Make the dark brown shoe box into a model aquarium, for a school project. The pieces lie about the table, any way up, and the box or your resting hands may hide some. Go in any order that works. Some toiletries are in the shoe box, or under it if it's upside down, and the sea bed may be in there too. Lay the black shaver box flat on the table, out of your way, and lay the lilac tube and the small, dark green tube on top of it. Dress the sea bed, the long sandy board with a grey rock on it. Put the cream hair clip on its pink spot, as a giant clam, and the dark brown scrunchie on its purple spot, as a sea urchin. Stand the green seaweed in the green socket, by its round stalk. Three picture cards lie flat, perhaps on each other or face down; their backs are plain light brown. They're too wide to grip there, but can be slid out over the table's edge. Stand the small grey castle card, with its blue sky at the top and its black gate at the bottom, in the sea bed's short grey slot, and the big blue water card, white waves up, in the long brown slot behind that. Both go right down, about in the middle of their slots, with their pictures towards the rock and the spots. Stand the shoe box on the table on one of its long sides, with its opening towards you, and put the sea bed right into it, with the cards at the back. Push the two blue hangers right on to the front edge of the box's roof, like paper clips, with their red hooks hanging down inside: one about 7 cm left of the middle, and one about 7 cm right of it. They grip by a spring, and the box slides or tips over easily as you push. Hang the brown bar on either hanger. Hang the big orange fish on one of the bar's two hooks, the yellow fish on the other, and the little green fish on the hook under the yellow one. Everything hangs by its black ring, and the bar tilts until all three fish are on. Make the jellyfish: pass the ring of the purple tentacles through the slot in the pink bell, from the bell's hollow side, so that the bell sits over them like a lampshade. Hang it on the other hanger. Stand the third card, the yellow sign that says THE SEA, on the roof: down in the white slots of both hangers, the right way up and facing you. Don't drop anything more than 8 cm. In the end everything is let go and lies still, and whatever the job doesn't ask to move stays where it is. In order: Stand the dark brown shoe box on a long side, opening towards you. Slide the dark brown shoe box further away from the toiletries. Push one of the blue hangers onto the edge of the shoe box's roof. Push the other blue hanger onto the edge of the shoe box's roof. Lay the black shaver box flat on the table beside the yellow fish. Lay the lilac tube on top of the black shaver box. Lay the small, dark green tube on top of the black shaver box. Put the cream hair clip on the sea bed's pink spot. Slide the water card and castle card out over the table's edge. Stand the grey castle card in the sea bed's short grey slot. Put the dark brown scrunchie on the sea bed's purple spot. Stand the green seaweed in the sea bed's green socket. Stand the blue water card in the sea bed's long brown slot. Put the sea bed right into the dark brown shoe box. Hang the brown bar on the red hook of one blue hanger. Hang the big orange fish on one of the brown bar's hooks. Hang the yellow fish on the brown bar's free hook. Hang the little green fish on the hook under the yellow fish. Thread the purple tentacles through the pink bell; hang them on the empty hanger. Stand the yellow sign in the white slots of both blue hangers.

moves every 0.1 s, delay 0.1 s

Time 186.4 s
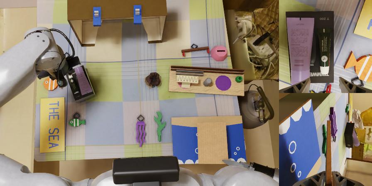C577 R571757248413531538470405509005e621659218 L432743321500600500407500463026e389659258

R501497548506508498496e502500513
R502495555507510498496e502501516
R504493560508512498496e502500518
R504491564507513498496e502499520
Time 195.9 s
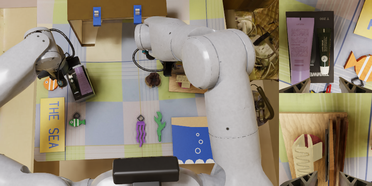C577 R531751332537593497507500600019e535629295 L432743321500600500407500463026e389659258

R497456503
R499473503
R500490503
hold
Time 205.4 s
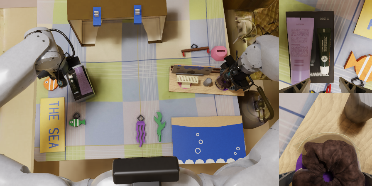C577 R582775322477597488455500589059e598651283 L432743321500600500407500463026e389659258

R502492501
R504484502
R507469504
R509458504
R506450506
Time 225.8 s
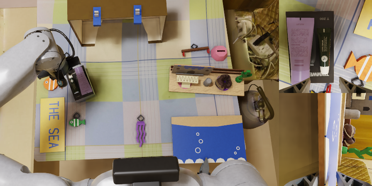C577 R561778248522515596500401515014e559692170 L432743321500600500407500463026e389659258

R501479502
R500485500500500500486
R501495499500499500486
hold
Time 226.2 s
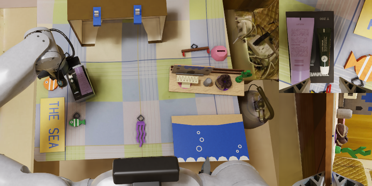C577 R561773249522515596500401516005e560688168 L432743321500600500407500463026e389659258

hold
hold
R500495500
R500490500
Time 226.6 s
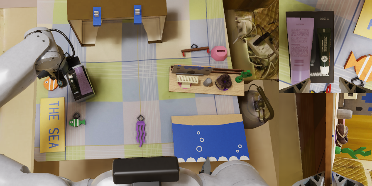C577 R562773249521515596500401516005e561687167 L432743321500600500407500463026e389659258

R500482499
R500477499
R501486499
R501496499
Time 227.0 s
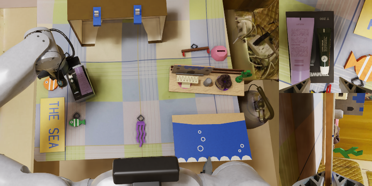C577 R561766249521515597500401516005e562682165 L432743321500600500407500463026e389659258

hold
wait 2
R501499501e501500500
R502497505502496498496e506502502
R504494511504492496496e514504504
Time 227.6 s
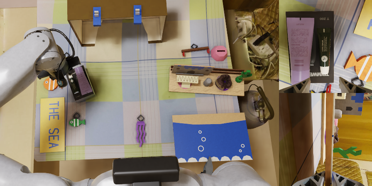C577 R562765249520515597499401515005e563681165 L432743321500600500407500463026e389659258

R506492518505488494496e522506507
R507489524507483493496e529507510
R508485528509480491496e536507514
R508483531510477489496e541507519
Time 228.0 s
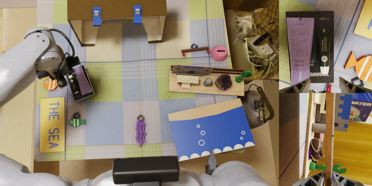C577 R563761257502505600489401505005e572683169 L432743321500600500407500463026e389659258

R506481534510474488496e545506524
R507479536511472486496e548504529
R506477537511469485496e549501535
R506476538511468483496e550497540
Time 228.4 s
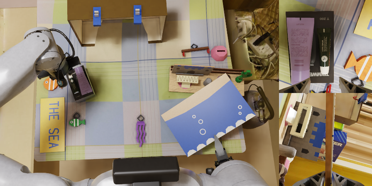C577 R564753270464493593474405483005e589685179 L432743321500600500407500463026e389659258

R506474538512467481496e549493545
R505474537511466480496e547488550
R506473537511467478496e543482553
R507472536511467476496e538477555
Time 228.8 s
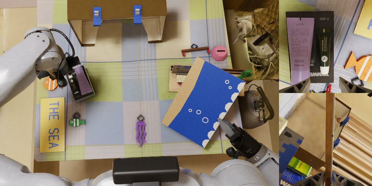C577 R565743284424496564466418454005e607681198 L432743321500600500407500463026e389659258

R509472536510468475496e533471557
R510470536509470474496e527466557
R511468536509471473496e521462556
R511467536509473473496e514459554
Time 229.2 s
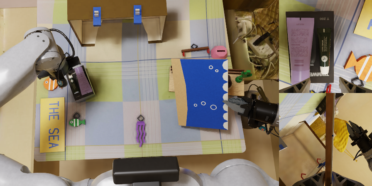C577 R568733297405521525467439428005e619670220 L432743321500600500407500463026e389659258

R512465537508476472496e508457551
R511463536508478472496e502455546
R508465533507480474496e497456543
R507462533508483475496e492455538
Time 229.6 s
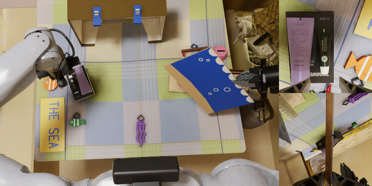C577 R572720311416555499476460412005e621653239 L432743321500600500407500463026e389659258

R507460532508485476496e489457532
R504461529508487479496e487462526
R502466525507490481496e487467521
R500470521506492483496e487472516
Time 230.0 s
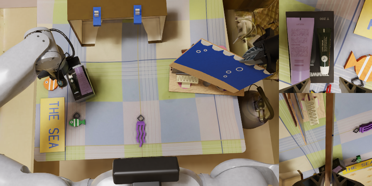C577 R574705322439579491484477404005e617638251 L432743321500600500407500463026e389659258

R500474516505493487496e488477513
R499480511503495491496e491483509
R500488507502498495496e494490505
R500495504e498496502
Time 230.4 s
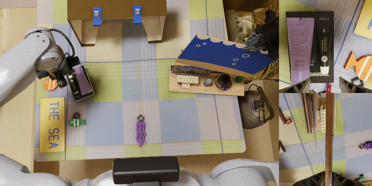C577 R574697328454588492490485402005e612629256 L432743321500600500407500463026e389659258

R501499502
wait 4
R497506510503499492496e496497508
R490517530509496479496e487493522
R482518533510493479496e484493527
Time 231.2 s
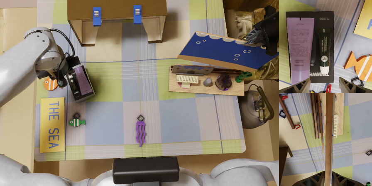C577 R574698333463593497489492401005e611628258 L432743321500600500407500463026e389659258

R485511514504494490496e490497517
R495505501500498498496
hold
hold
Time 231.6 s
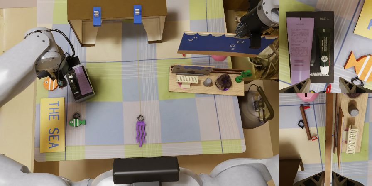C577 R569702339476597502494500400005e607627263 L432743321500600500407500463026e389659258

hold
R500519499e501505503
R500559496e503517508
R499590485e504526511
R499578478496500500496e504524508
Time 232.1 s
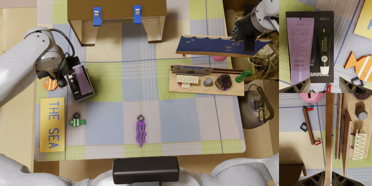C577 R569716340476597505494503400005e608630265 L432743321500600500407500463026e389659258

R499538484496500500496e502513504
R499509495
hold
hold
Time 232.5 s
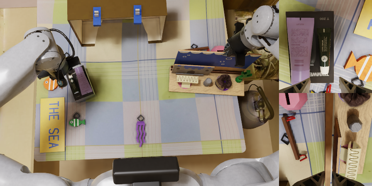C577 R569730335476597501494500400005e609635267 L432743321500600500407500463026e389659258

hold
R501502500
R501504500
R500504500
R500503500
R500503500
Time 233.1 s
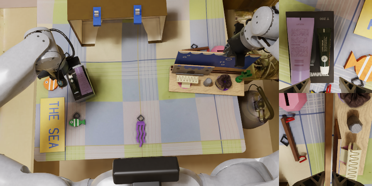C577 R569731335476597501494500400005e609635267 L432743321500600500407500463026e389659258

R500503500
R500504500
R500504501
R499504500
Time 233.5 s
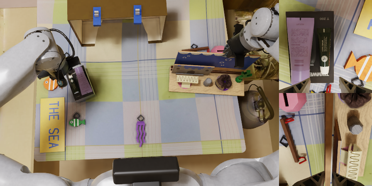C577 R569733335476597501494500400005e609636267 L432743321500600500407500463026e389659258

R499502500
R499503500
R499504500
R499503500
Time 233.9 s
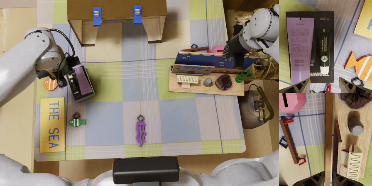C577 R569734335476597501494500400005e608636268 L432743321500600500407500463026e389659258

R500502500
R500503500
R500504500
R499504500
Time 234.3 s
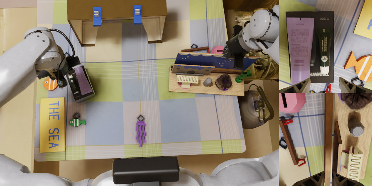C577 R569735335476597501494500400005e608636268 L432743321500600500407500463026e389659258

R499504500
R499504500
R500504500
R500504500
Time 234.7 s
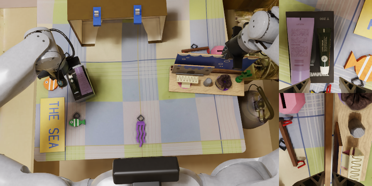C577 R569737335476597501494500400005e608637269 L432743321500600500407500463026e389659258

R500504500
R500500500
R500500500
hold
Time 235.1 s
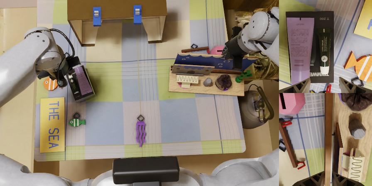C577 R569737335476597501494500400005e608637269 L432743321500600500407500463026e389659258

hold
R500500500500500500517
R500500500500500500517
R500500500500500500512
hold
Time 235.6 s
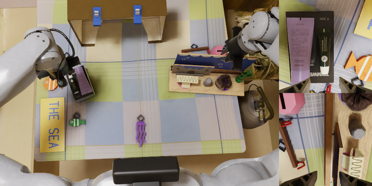C577 R569737335476597501494500400020e608637269 L432743321500600500407500463026e389659258

hold
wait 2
R502490500
R505481500
R504480496502506501500
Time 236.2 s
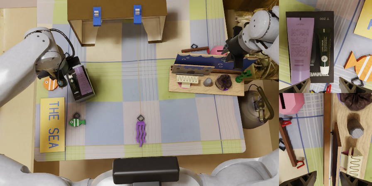C577 R570735335476597501494499400020e609637267 L432743321500600500407500463026e389659258

R502484490503512502500
R499490486504514504500
R498495486505515504500
R497498489503511504500
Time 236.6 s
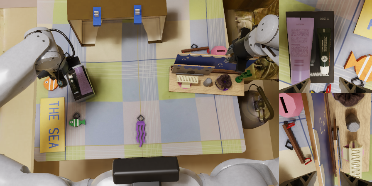C577 R571730331475596509478504403020e614638258 L432743321500600500407500463026e389659258

R496499489503511504500
R497500488504515504500
R496501489502510504500
R496503491502511504521
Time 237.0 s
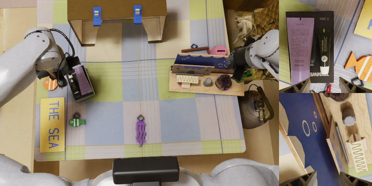C577 R570730327473595518461506408020e619645247 L432743321500600500407500463026e389659258

R497506490504515503521
R496505491502510503511
R496507494502509504500
R498511496503511503500
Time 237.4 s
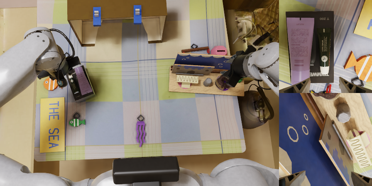C577 R569732324473593526446508416041e621652240 L432743321500600500407500463026e389659258

R496514491502512503500
R497514492502511503500
R496515493502511503500
R496515494502512503500
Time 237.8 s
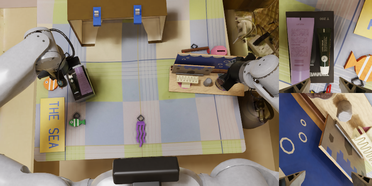C577 R569736323475590535432510427041e622657235 L432743321500600500407500463026e389659258

R497509494501506502500
R497509494501506502500
R498512496502510502500
R496515494502511503500
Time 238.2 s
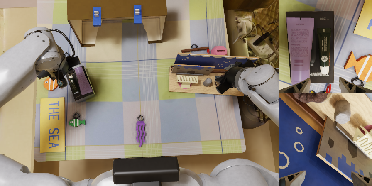C577 R568741322478589541423510437041e621660232 L432743321500600500407500463026e389659258

R497509495501507502500
R497509495501507502500
R497511497503510502500
R496515494502511503500e501493507
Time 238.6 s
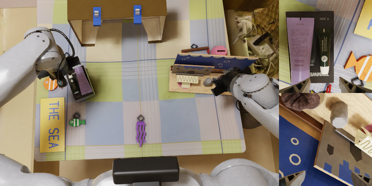C577 R568745320481586547415509449041e621661232 L432743321500600500407500463026e389659258

R497509495501505502500e501492507
R498511494500505500500
R498514494501510501500
R496516492501510502500e498480528
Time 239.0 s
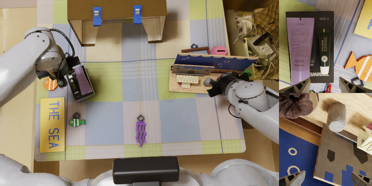C577 R567749320485584552408508461041e621657235 L432743321500600500407500463026e389659258

R497510494500505501500
R498508496501504500500
R497509498503508501500
R496514492501507501500
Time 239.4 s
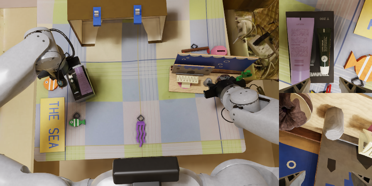C577 R567753319490582556404506474041e620652244 L432743321500600500407500463026e389659258

R496513492500505501500
R497511493500506501500
R498510496500506501500
R497510495500505501500
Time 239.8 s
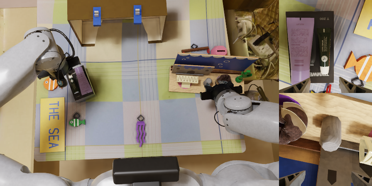C577 R566757317494581559401504484041e618650253 L432743321500600500407500463026e389659258

R498508496501504501500
R498508496501504501500
R499507497500504500500
R498506497500503500500
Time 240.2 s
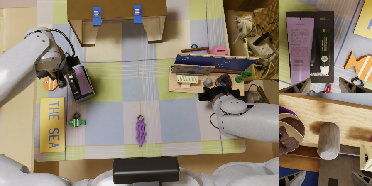C577 R565760316497580561400503492041e616651258 L432743321500600500407500463026e389659258

R498505498501502501500
R499505498500503501500
R499505498500503501500
R498504499501502500500
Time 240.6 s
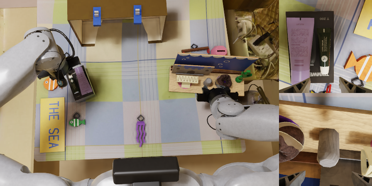C577 R565761316499579561400502496041e615652261 L432743321500600500407500463026e389659258

R499505498500503500500
R498504498500503501500
R498504498501502501500
R499505498501502501500
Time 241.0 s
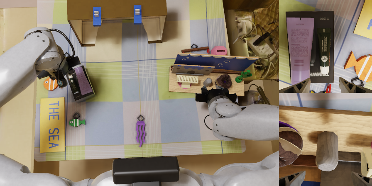C577 R565763315501578562400501501041e613654264 L432743321500600500407500463026e389659258

R499505498500503500500
R499504499500503500500
R498504499501502501500
R499504498
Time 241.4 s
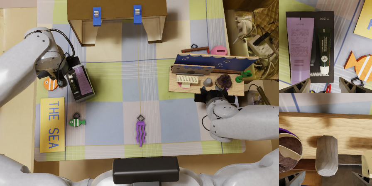C577 R565764315503578563400500505041e612655266 L432743321500600500407500463026e389659258

R499502498
hold
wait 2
R500504505502501500500
R501508509505501500500
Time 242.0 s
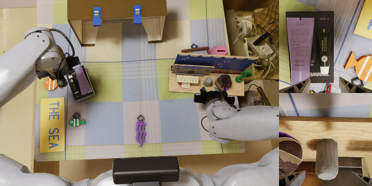C577 R565765315504577564400500506041e611656267 L432743321500600500407500463026e389659258

R501511510505500499500
R501512508504500499500
R500509507504500499500
R500510506
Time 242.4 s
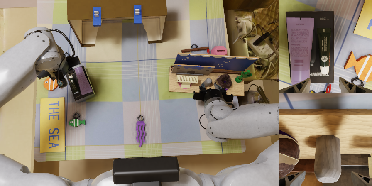C577 R565768319505572569400500508041e609660271 L432743321500600500407500463026e389659258

R500511508
R500509508501500500500
R500508507
R500508506
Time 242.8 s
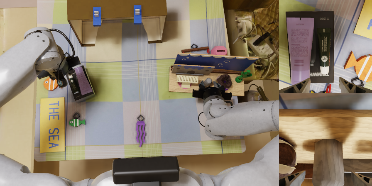C577 R565772322506571570400500508041e606662273 L432743321500600500407500463026e389659258

R500505504500499500460
R500502501500499500460
R500501500500500500474
R499501500500500500475
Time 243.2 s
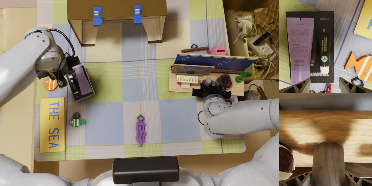C577 R565773324505571571400500507026e606663274 L432743321500600500407500463026e389659258

R499501499500500500475
R499494499
R499488499
R490478496
R482472492
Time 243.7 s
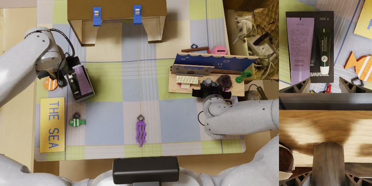C577 R565771323506571570400501507026e606662274 L432743321500600500407500463026e389659258

R474471489
R474471488
R483482494
R491493500
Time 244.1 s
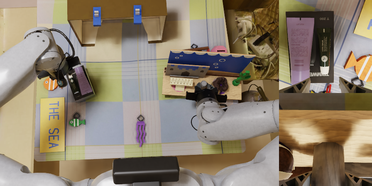C577 R557760317506571570400501508026e606659274 L432743321500600500407500463026e389659258

R498498502
R499498502
R499498502
R499499501
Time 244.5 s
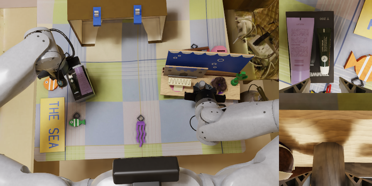C577 R556759317506571570400500508026e606658274 L432743321500600500407500463026e389659258

hold
hold
hold
hold
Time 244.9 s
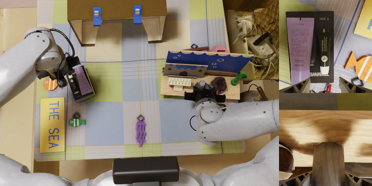C577 R556759317506571570400500507026e606658274 L432743321500600500407500463026e389659258

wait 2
R498500503e498500502
R495502508500499499490e492501510
R490505517501499497490e483503520
R483506525502498496490e474506529
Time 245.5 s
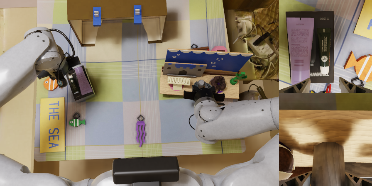C577 R555760319506571570400501508026e603659277 L432743321500600500407500463026e389659258

R472508529502498496490e464508534
R461508530502498496490e456511537
R448507530503498497490e448512536
R439506526503498499490e443513533
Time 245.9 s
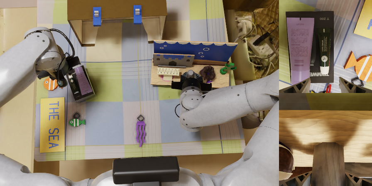C577 R544763330510568572401507508026e589662289 L432743321500600500407500463026e389659258

R430505519502498501490e440513527
R426503511501499503490e439514521
R425502503500500504490e441513514
R430501496500500504490e445512509
